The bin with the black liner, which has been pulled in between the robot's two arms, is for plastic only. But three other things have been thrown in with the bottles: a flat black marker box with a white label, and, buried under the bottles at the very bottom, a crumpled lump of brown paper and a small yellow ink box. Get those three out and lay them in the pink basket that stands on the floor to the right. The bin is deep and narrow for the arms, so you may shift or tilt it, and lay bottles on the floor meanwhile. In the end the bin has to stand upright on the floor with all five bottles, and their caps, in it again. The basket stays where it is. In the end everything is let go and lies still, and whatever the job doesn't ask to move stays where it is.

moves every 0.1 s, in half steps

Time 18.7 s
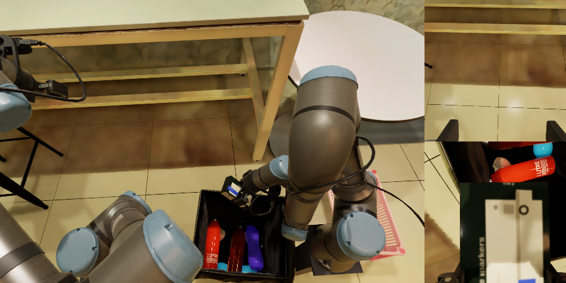C558 R517743347454588505467489406071 L382628373496589546600500508087

R508428586512506540490
R506458555508506525490
R503482522503502510490
hold
hold
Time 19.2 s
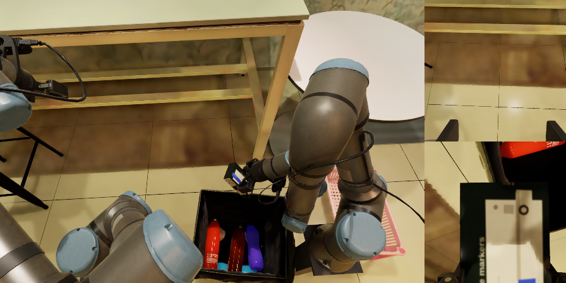C558 R518736356442581510467488406071 L382628373496589546600500508087

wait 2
R502504508498504501490
R510514524496512499490
R524526549491524497490
R541540573487536493490
R561554596482548491490
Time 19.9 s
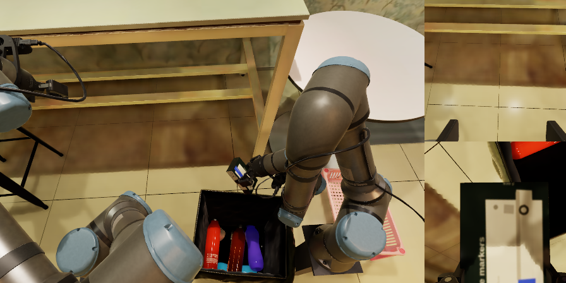C558 R523741366446583515451484414071 L382628373496589546600500508087

R581566613478558490490
R606576626472568492490
R632584631470576492490
R660592631469584493490
R685598623467590494490
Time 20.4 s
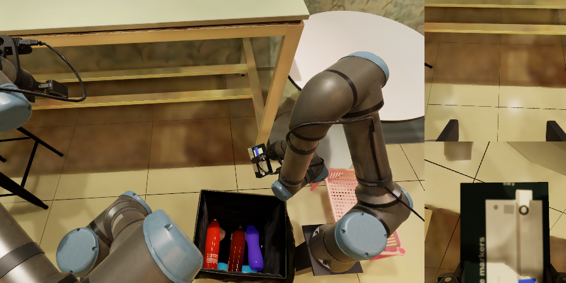C558 R552759394463590522412474460071 L382628373496589546600500508087

R711604608465596496490
R733606589464598499490
R750606563465602500490
R760606535465602502490
R763604505466602504490
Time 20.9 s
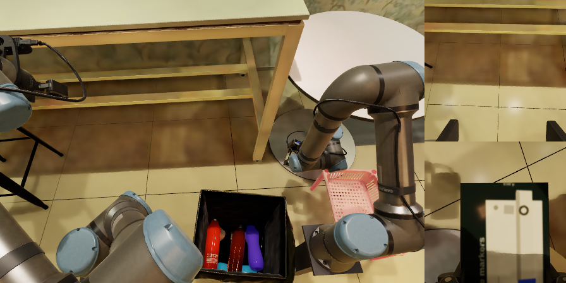C558 R607783411480596518413474542071 L382628373496589546600500508087

R759602477468600506490
R748596449469596508490
R731590427471592509490
R709582410473586508490
R683576402476578510490
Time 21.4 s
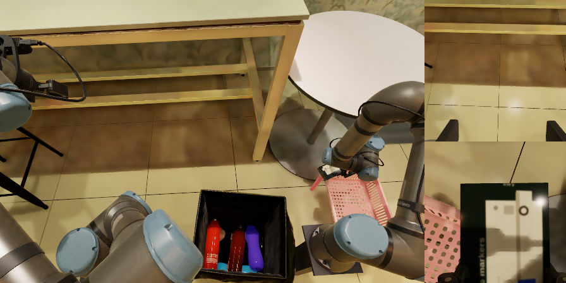C558 R660804397484598508468487594071 L382628373496589546600500508087

R657568397480570508490
R627556402481560508490
R597544414485548507490
R570532434489534505490
R541520458495522504490
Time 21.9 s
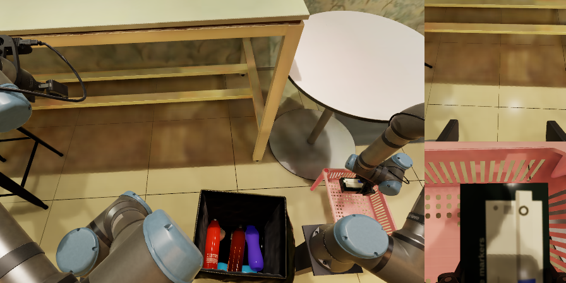C558 R685815378481598503507498600071 L382628373496589546600500508087

R517510482496510501490
R505504494
hold
hold
hold
R500528500
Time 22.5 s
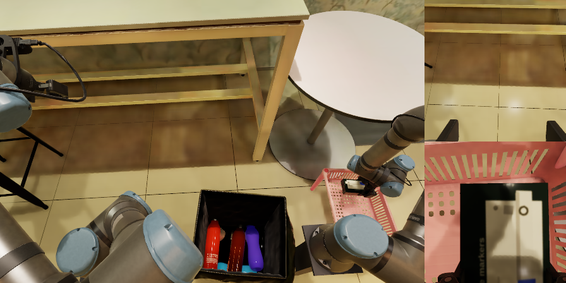C558 R686816377481598503510499599071 L382628373496589546600500508087

R501588504
R501644502
R497634497
R496572495
R499518498
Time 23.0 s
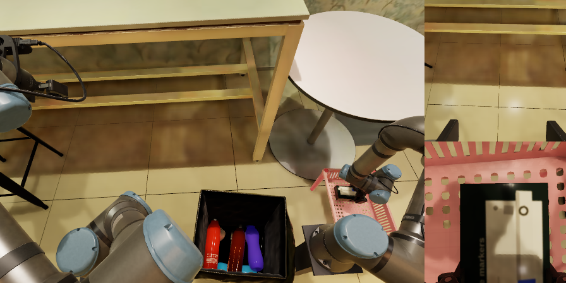C558 R686838377481598502510500599071 L382628373496589546600500508087

hold
hold
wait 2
R500500500502500499516
R500500500502500499516
R500500500500500500516
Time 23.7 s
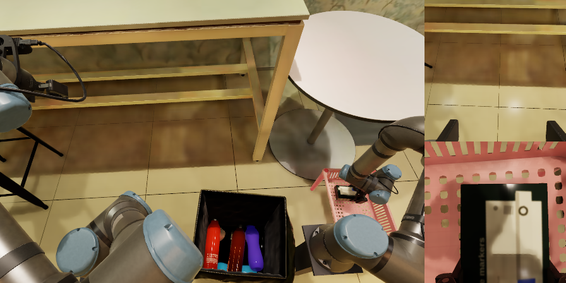C558 R686838377481598503510499599081 L382628373496589546600500508087

R499500498499500503512
hold
hold
R480462496498494501500
R460428487495488504500
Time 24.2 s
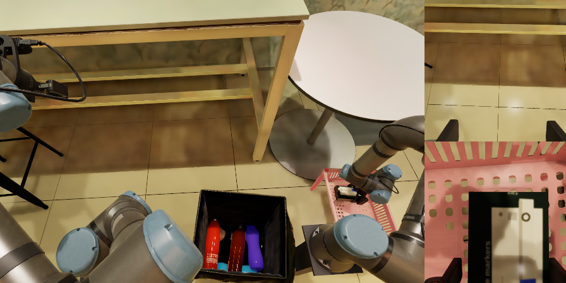C558 R684834376480598502508500600087 L382628373496589546600500508087

R429406486492480507500
R415416491492480509500
R401422493492478509500
R403424490494478508500
R400426487494476506500
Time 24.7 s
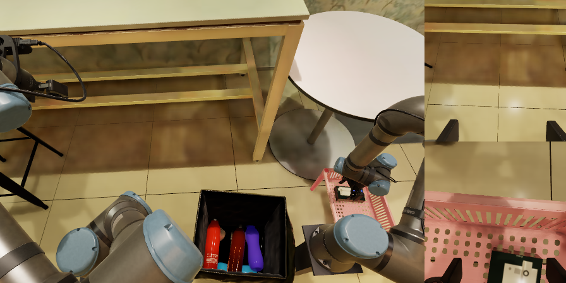C558 R664816373474596492492506599087 L382628373496589546600500508087

R399426485494476508500
R399428483494474508500
R398428481494474508500
R399430479496472508500
R399430477496474508500
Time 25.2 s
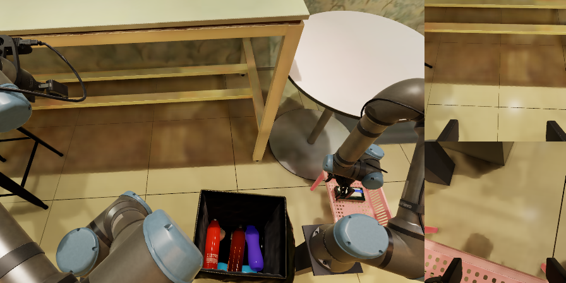C558 R641799368472594482471509595087 L382628373496589546600500508087

R400430474499472509500
R399428472499472509500
R401428472500470508500
R401430470500470508500
R400430468500470508500
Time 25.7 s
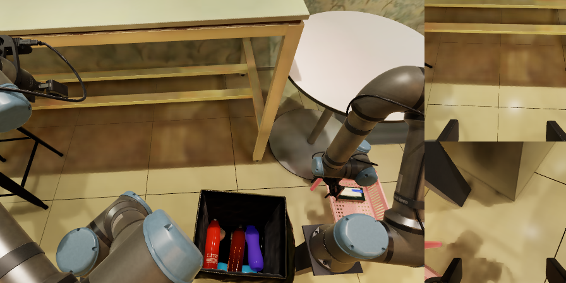C558 R618783362471592475449507586087 L382628373496589546600500508087

R402430467501468510500
R401430466503468510500
R403430465503466510500
R403430463505466509500
R403430463505466509500
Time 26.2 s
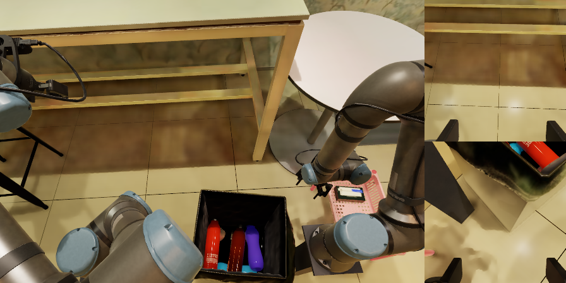C558 R596767354472591470428501570087 L382628373496589546600500508087

R404430461507464510500
R405430462509464510500
R407432462510462512500
R407434464512464511500
R412436465512462511500
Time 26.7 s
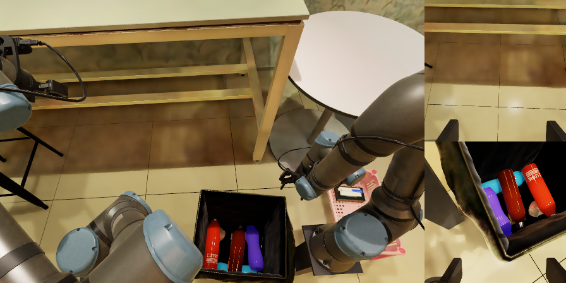C558 R574752345473591469412489546087 L382628373496589546600500508087

R416438465512464511500
R419442468512464513500
R422444470514464512500
R425446473516464512500
R428448476516464512500
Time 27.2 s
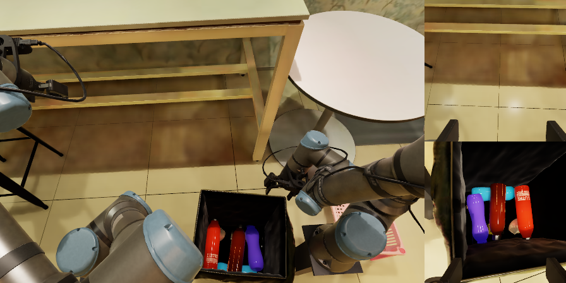C558 R556739339473592472404477516087 L382628373496589546600500508087

R433452479516466512500
R433454481516466512500
R457470488511478507500
R482486495505490503500
hold
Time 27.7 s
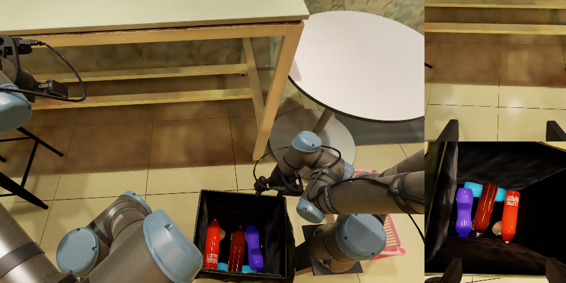C558 R546732336472593475404471497087 L382628373496589546600500508087

hold
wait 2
R498502501
R489506504497500499500
R476512505497502499500
R463520509497504497500
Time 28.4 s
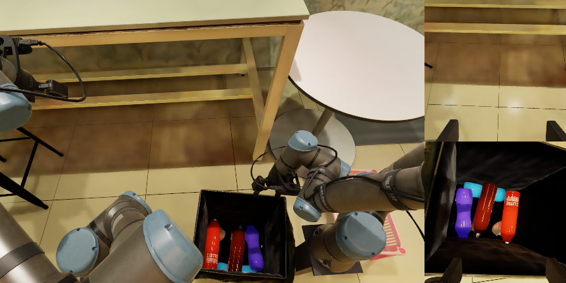C558 R544733336473593474404472498087 L382628373496589546600500508087

R453530510498504494500
R443540511498504492500
R435552507497504490500
R428566505496506489500
R423580503496506489500
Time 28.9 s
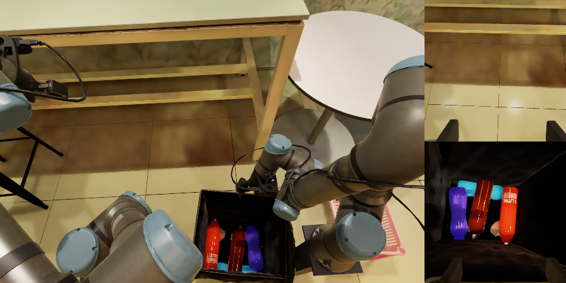C558 R530744338478594473402478502087 L382628373496589546600500508087

R424596496498506488500
R427610489498506488500
R431624481498506486500
R439634473498508486500
R450644465500508485500
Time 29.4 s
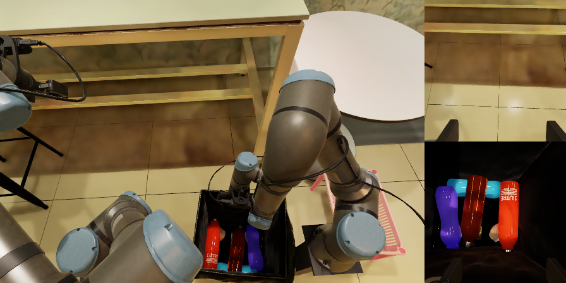C558 R514771334487595473401488508087 L382628373496589546600500508087

R464652459500508487500
R478658455502506487500
R495660451502508487500
R510658451502508487500
R525652451503508489500
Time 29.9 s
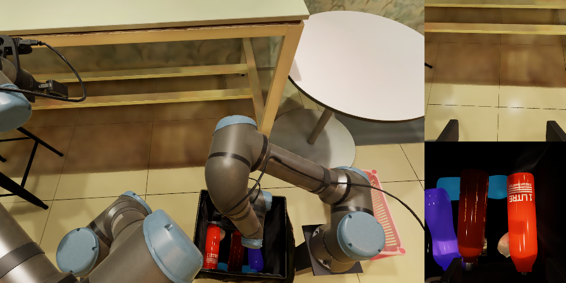C558 R511807324495597474401498514087 L382628373496589546600500508087

R536644453503506489500
R545632457503506491500
R551620463501504491500
R553604467502504493500
R551588474502504493500
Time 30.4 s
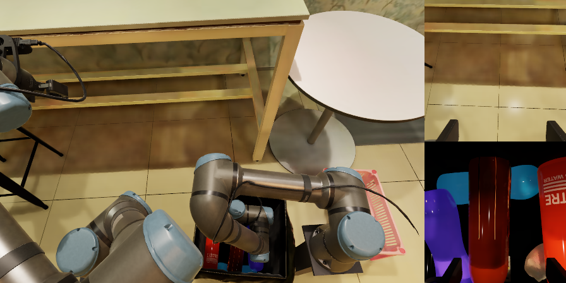C558 R521835315501597476402505518087 L382628373496589546600500508087

R546568480503504495500
R536550487
R523530493501502497500
R510514497
hold
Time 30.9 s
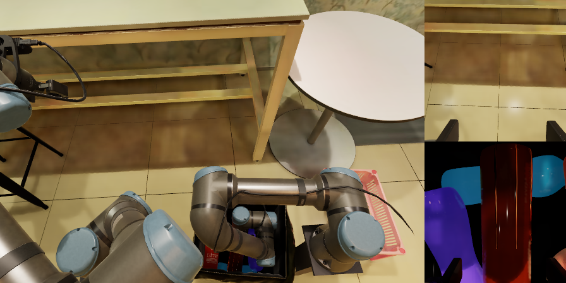C558 R527843312503597477402507520087 L382628373496589546600500508087

hold
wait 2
R496526495
R490582482501500502500
R489632472
R496622474
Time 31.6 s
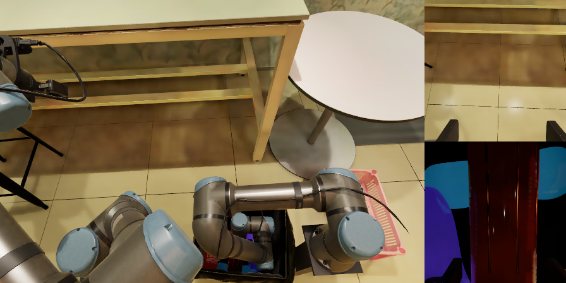C558 R526859309502597478402506520087 L382628373496589546600500508087

R500564487
R503516495
hold
hold
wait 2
R500498500501500502460
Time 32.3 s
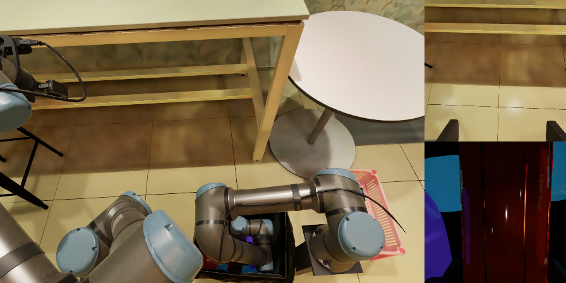C558 R526864308502597478402506520087 L382628373496589546600500508087

R500498500501500502460
R500500500500500500460
R501500502500500500460
R500500500500500500460
R501500502500500500460
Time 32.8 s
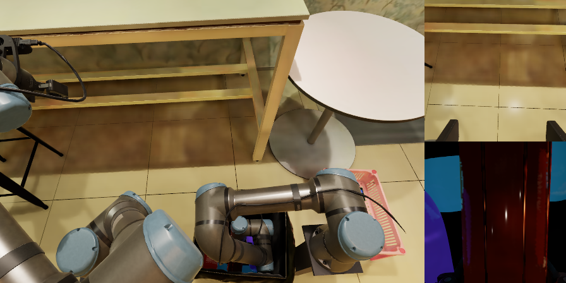C558 R526864308501597478402506520072 L382628373496589546600500508087

R504456501494496494490
R507410502489492485490
R515392502482488476490
R524412503481486472490
R546432507480484469490
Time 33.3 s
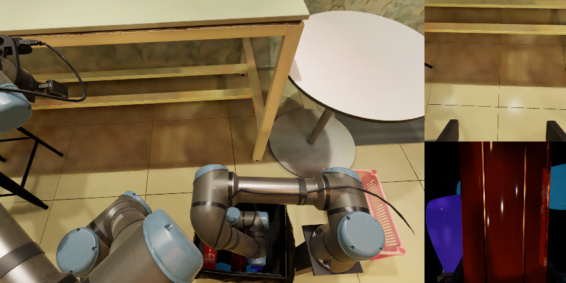C558 R531847308519593468403523510072 L382628373496589546600500508087

R557434509482482468490
R578434514486480467490
R586432515487478466490
R558456511494486479490
R521482506498494492490
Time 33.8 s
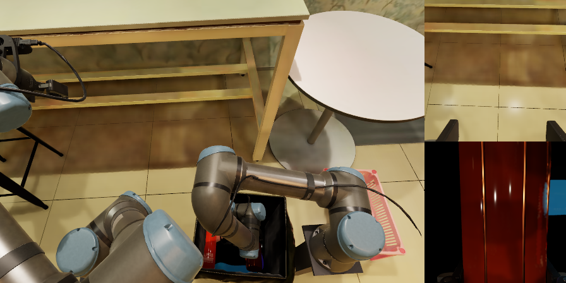C558 R546834311544582464411545494072 L382628373496589546600500508087

hold
hold
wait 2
R522534504498494492490
R569594508491480478490
R591616510487474471490
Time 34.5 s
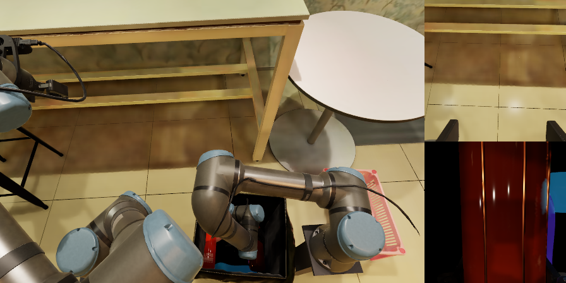C558 R553844311553577465416552487072 L382628373496589546600500508087

R562574506490484480490
R520522502496496495490
hold
hold
hold
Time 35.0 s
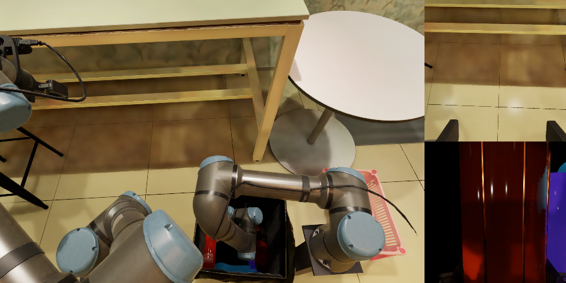C558 R558850312558573465419556481072 L382628373496589546600500508087

hold
R500500500499500498515
R500500500499500498515
R500500500500500500515
R500500500501500502512
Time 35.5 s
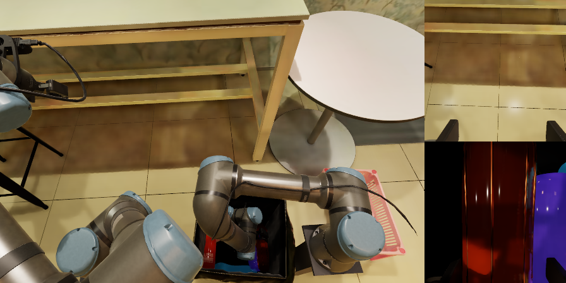C558 R558850312559573465419556481087 L382628373496589546600500508087

R500498500
hold
R478464511502494506500
R457432524502490512500
R446420527503482522500
